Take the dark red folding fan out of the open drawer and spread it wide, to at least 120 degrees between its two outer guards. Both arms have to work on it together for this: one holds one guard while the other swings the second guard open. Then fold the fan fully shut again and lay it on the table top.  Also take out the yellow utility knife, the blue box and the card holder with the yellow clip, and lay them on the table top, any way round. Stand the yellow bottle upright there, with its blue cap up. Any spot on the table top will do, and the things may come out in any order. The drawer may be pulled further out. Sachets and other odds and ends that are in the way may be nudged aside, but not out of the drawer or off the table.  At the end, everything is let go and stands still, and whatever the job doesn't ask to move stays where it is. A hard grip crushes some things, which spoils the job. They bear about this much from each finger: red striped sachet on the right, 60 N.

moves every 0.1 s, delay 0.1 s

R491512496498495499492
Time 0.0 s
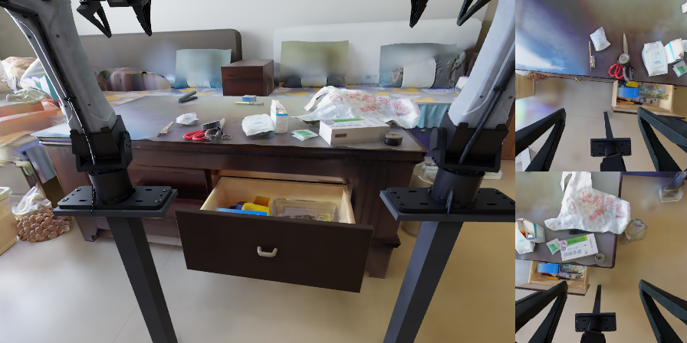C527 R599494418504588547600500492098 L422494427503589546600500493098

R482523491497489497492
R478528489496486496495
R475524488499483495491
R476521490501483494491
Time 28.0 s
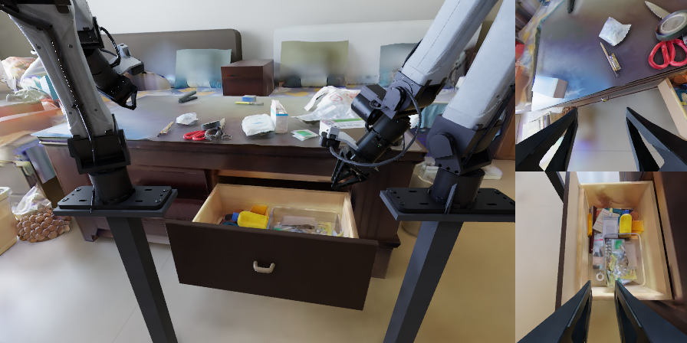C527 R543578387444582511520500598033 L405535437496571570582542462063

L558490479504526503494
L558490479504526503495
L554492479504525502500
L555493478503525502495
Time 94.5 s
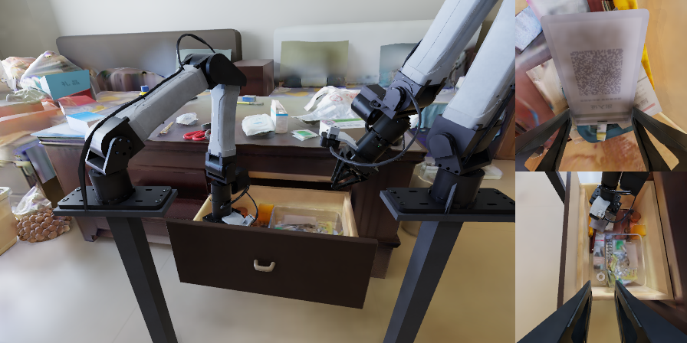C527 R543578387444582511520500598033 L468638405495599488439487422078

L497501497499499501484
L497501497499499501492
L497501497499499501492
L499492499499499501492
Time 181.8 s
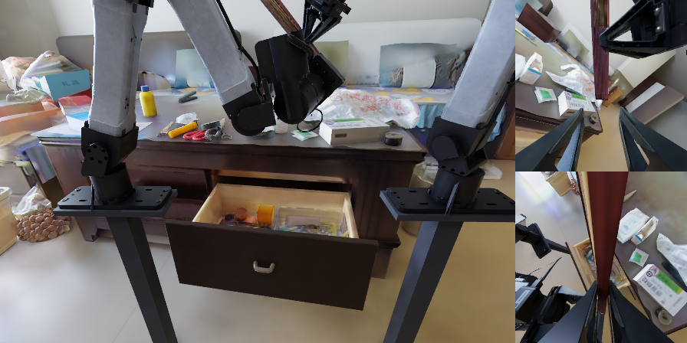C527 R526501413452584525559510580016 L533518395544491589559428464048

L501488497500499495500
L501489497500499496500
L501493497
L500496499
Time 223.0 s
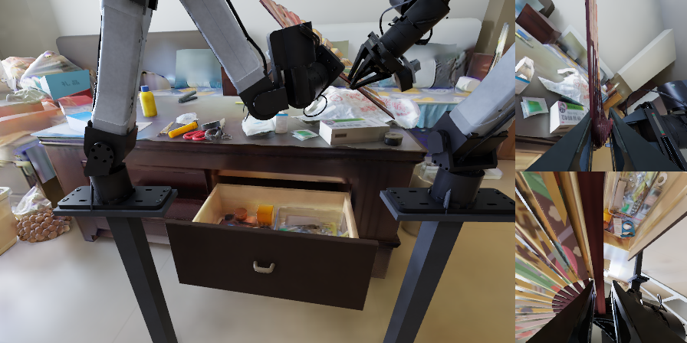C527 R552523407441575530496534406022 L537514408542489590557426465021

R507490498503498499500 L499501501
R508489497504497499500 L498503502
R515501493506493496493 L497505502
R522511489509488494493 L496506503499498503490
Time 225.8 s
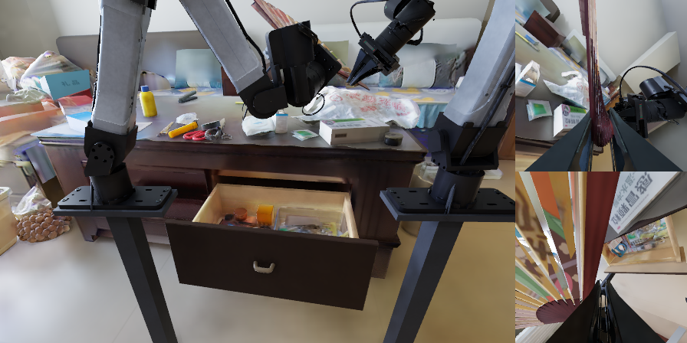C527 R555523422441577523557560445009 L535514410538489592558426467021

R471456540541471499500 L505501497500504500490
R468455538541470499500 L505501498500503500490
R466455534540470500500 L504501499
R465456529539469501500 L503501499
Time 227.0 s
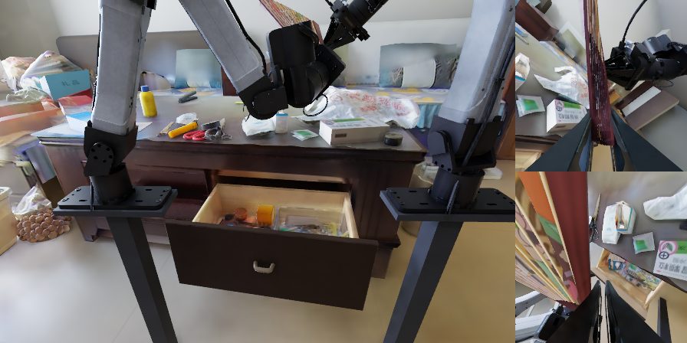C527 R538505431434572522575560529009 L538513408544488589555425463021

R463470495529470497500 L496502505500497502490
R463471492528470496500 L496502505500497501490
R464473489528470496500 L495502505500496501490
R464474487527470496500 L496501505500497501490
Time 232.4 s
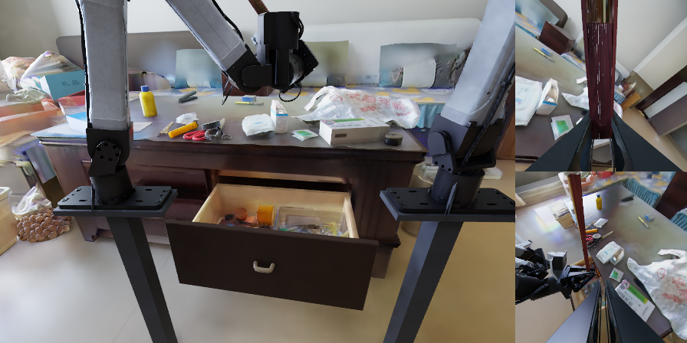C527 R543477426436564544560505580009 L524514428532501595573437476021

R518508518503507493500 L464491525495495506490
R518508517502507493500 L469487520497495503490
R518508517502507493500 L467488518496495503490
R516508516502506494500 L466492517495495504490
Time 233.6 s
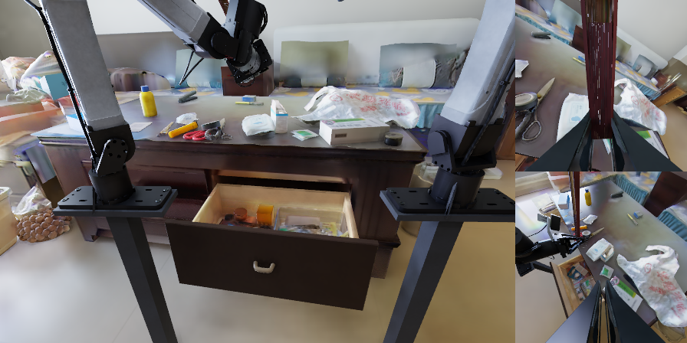C527 R547479431444566549565499576009 L496518447515526595589455498021

R499499499 L455493509494494505490
R499499499 L462490508497494503490
R499499499 L462490504496494504490
R499499499 L462492503495495505490
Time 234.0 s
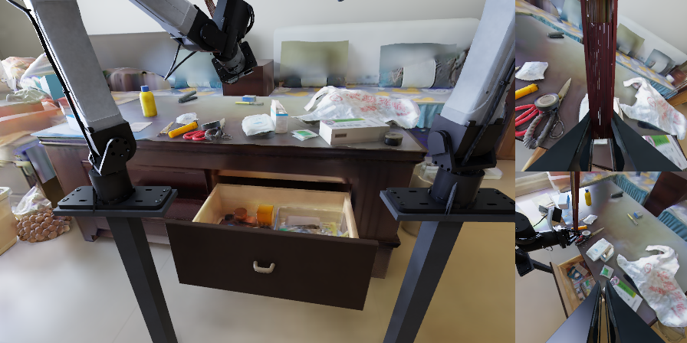C527 R547479431444566549565499576009 L484520450508536593592461507021

R499499499 L455492504493494507490
R499499499 L462487504497494504490
R499499499 L464485502496495504490
L464484501495496505490
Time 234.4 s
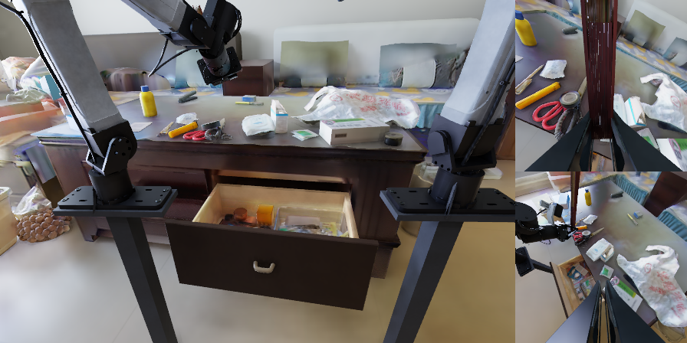C527 R547479431444566549565499576009 L473525451500547589594471515021

L457483502494495506490
L451481502494494506490
L452482499493495506490
L457483498493497506490
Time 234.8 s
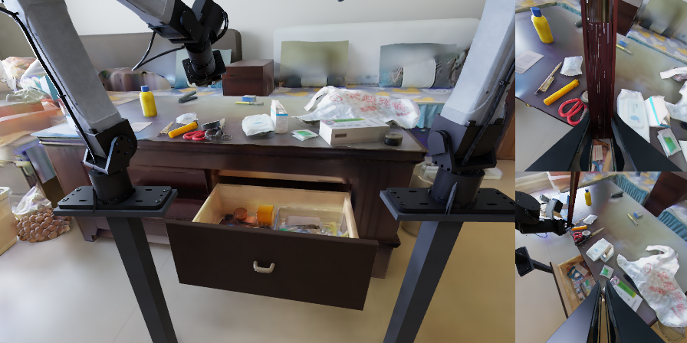C527 R547479431444566549565499576009 L458527451491558581595481524021

L458483496491498506490
L457484495490499507490
L463482496491499506490
L461482495490501506490
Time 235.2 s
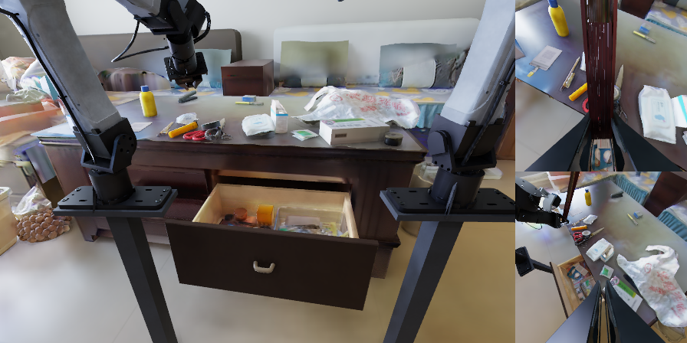C527 R547479431444566549565499576009 L445529450484569570595492530021

L460483495488502506490
L467484497490502506490
L466488500488505506490
L465493503484509506490
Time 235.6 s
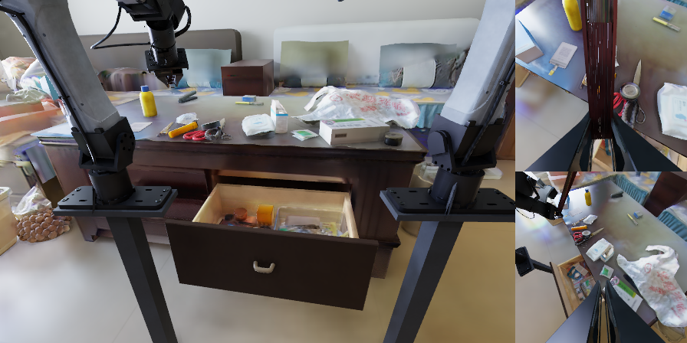C527 R547479431444566549565499576009 L433526449482577560596500530021

L473494504488508505490
L470494507488510504490
L470495509487513503490
L476493511490512503490
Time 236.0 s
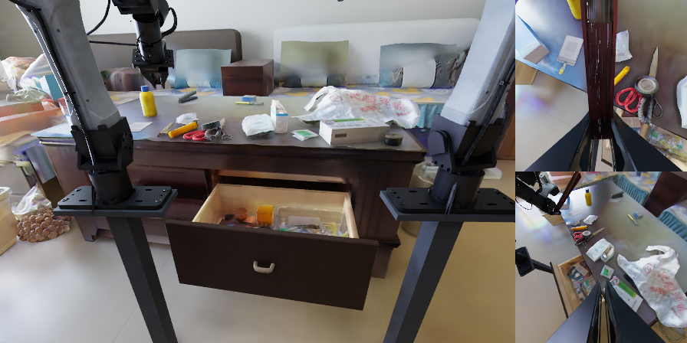C527 R547479431443566549564499576009 L424528450484587548598506521021

L470498512491511502490
L471502510490514500490
L472502513490514499490
L469508515491512498490
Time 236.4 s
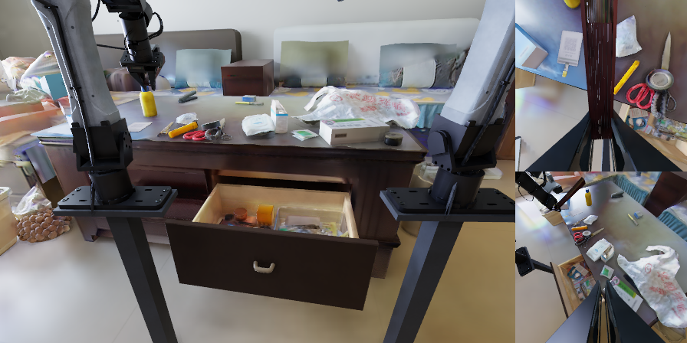C527 R547479431443566549564499576009 L411531455489593536599508511021

L473514514492513497490
L474519515492513496490
L482511511495510497490
L486514512497508498490
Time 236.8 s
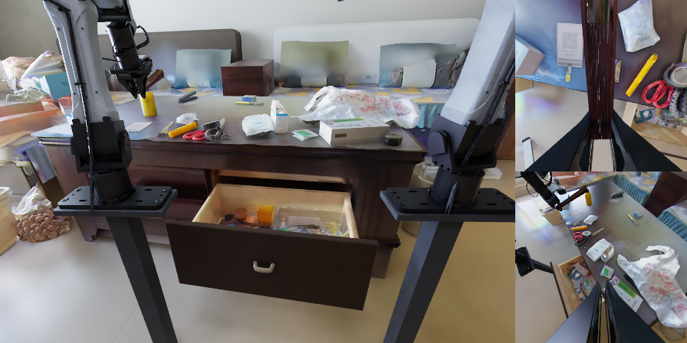C527 R547479431443566549564499576009 L403538459495596527600504502021

L489518513498508498490
L486525517497507497490
L487519515499505498490
L489521515500503499490
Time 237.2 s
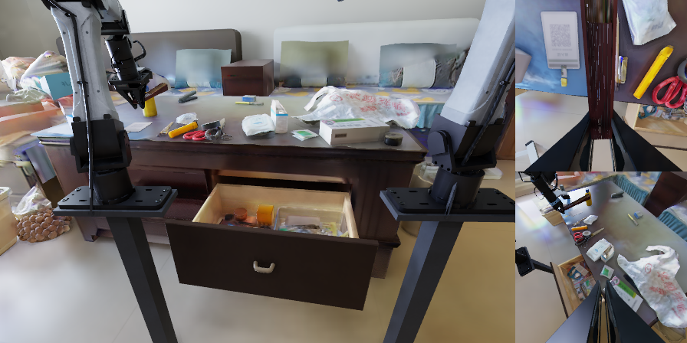C527 R547479431443566549564499576009 L400548461501598520600500495021

L492521518501503499490
L493526522502503499490
L493520521503502500490
L494517519504502501490
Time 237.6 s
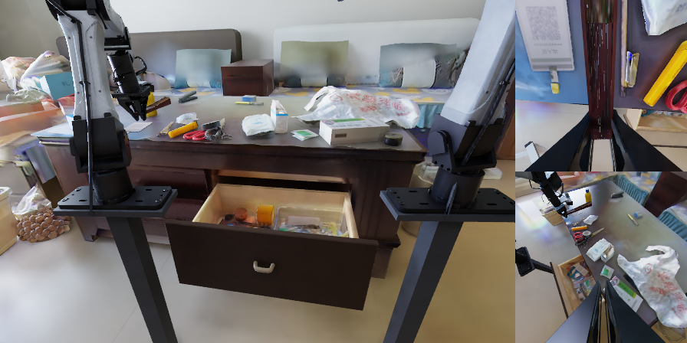C527 R547479431443566549564499576009 L400558462504599514600497493021

L495511519505501501490
L495512519505501501490
L497514517504500501490
L497509516504500501490
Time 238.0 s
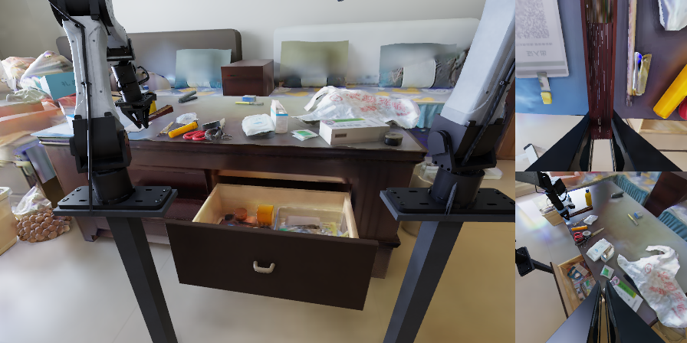C527 R547479431443566549564499576009 L399564464504599513600497492021

L498505515505500501490
L498504514505500501490
L498504514504500501490
L499507512503500501490
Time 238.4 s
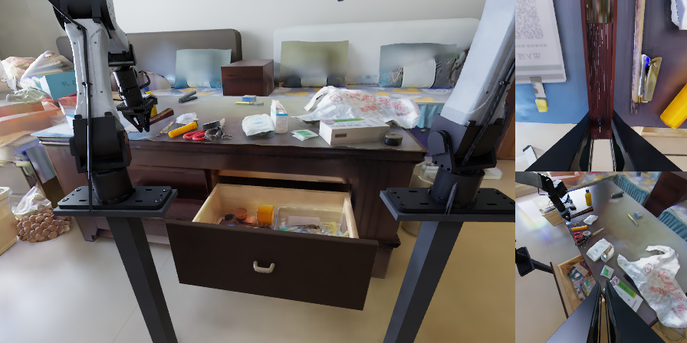C527 R547479431443566549564499577009 L399566465504599514600497492021

L499508511
L500506512503500502490
L500502512504500502490
L500501511504500502490
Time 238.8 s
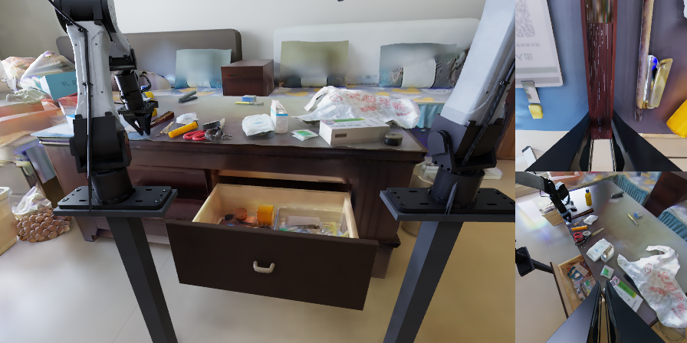C527 R547479431443566549564499577009 L399569466504599513600497492021

L500500509503500501490
L501500509503500501490
L501500508
L501500508
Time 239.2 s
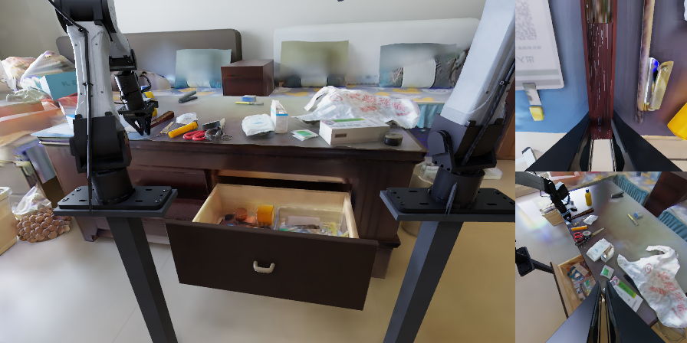C527 R547479431443566549564499577009 L399569466504599514600497492021

L501500507
L501499506
L501499504
L500499502
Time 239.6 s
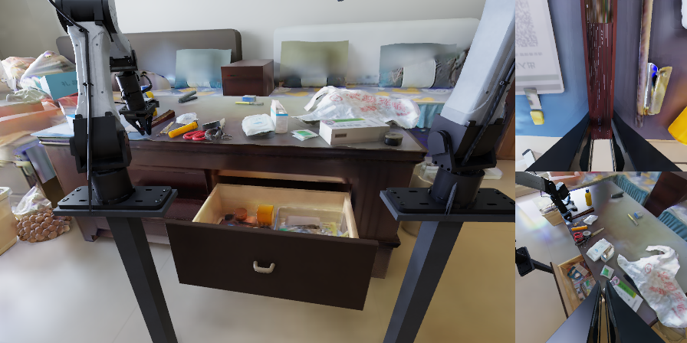C527 R547479431443566549564499577009 L399569468503599516600498491021

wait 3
L499501500
L499502500
L499502500
L499502500
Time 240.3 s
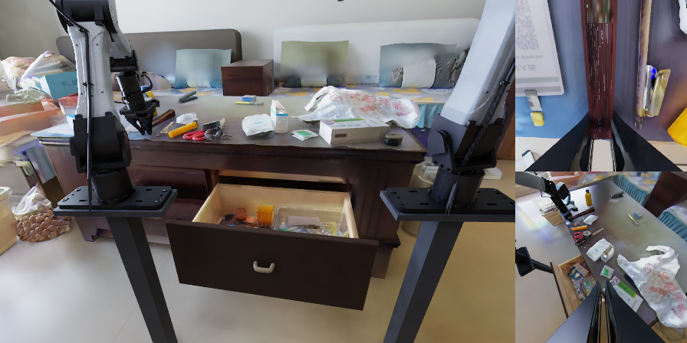C527 R547479431443566549564499577009 L399569468503599517600498491021

L499502499499500501520
L499501499499500500520
L499501499499500500514
L500501498
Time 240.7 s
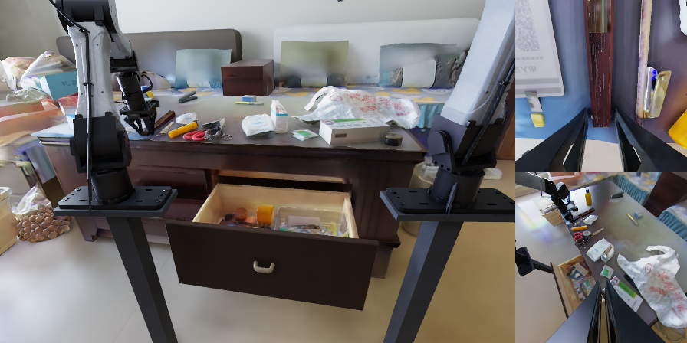C527 R547479431443566549564499577009 L399569468503598517600498491039

L500501498
L500501498
L499477496
L499454493500500500500
L499433488503499500500
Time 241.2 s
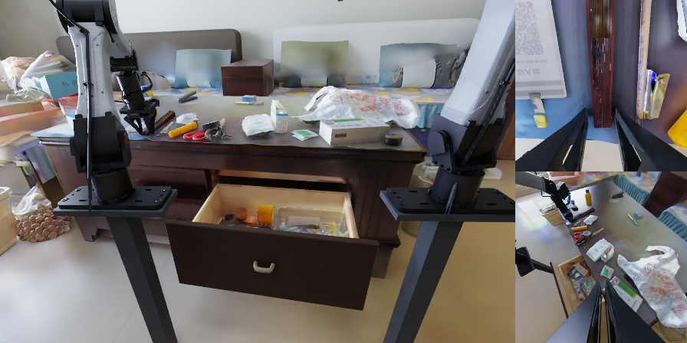C527 R547479431443566549564499577009 L398567470503598518600499491039

L499419480506498500500
L499430479506498500500
L499424478509498499500
L497425474509498498500
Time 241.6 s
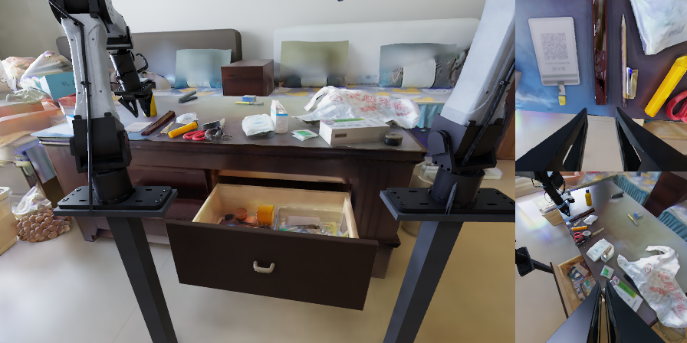C527 R547479431443566549564499577009 L399549468501597524600501491039

L497443476506498498500
L498457481504498498500
L501473487503500498500
L502484489
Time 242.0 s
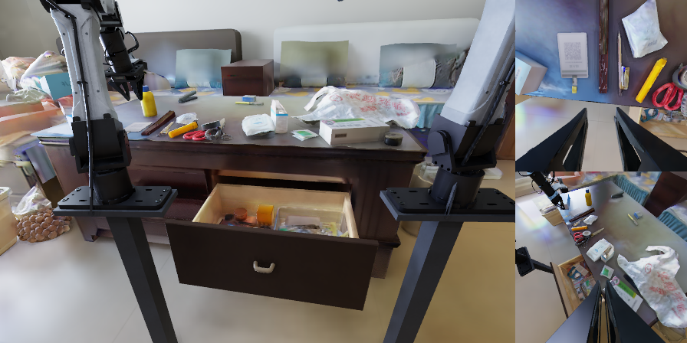C527 R547479431443566549564499577009 L398538465501596528600501494039

L502485489
L501485490
L500486491
L500488494
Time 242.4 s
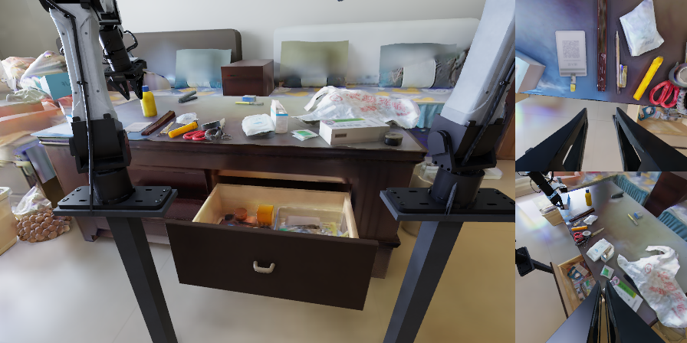C527 R547479431443566549564499577009 L398536463503596529600499494039

L501494496
L501502498
L501505499
L500505499
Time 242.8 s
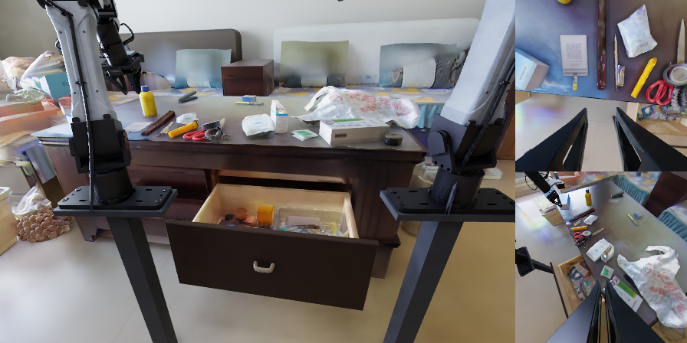C527 R547479431443566549564499577009 L398533462503595530600499494039

L500505499
L500505499
L500504500
L499502501
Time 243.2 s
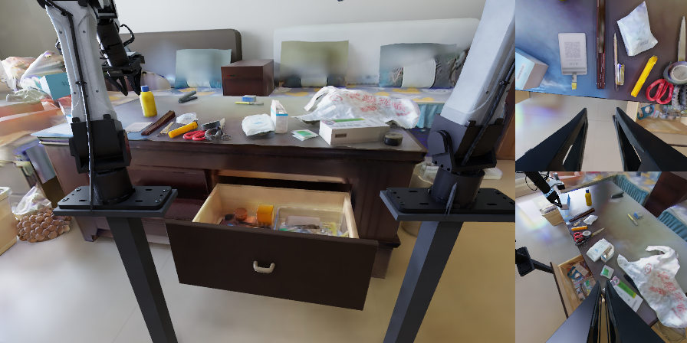C527 R547479431443566549564499577009 L398534462503596529600499493039

L499502501
hold
hold
hold
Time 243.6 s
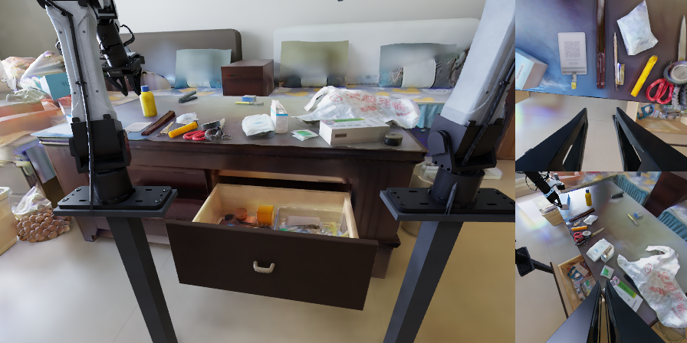C527 R547479431443566549564499577009 L398534462503596529600499493039

hold
hold
hold
hold
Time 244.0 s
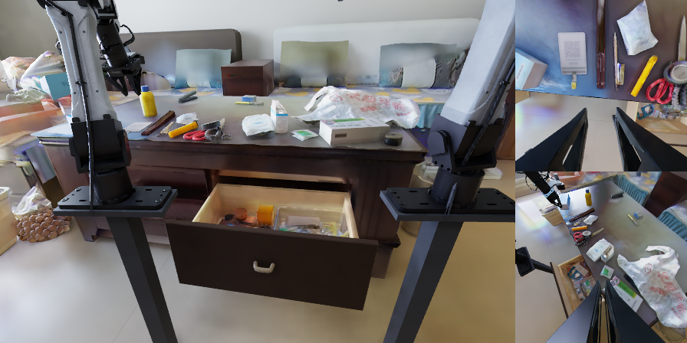C527 R547479431443566549564499577009 L398534462503596529600499493039

hold
hold
hold
hold
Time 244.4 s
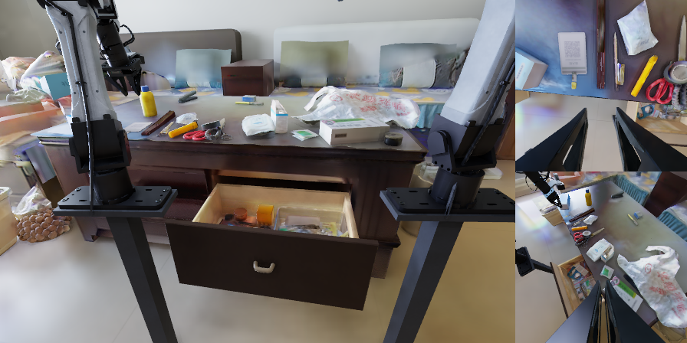C527 R547479431443566549564499577009 L398534462503596529600499493039

done
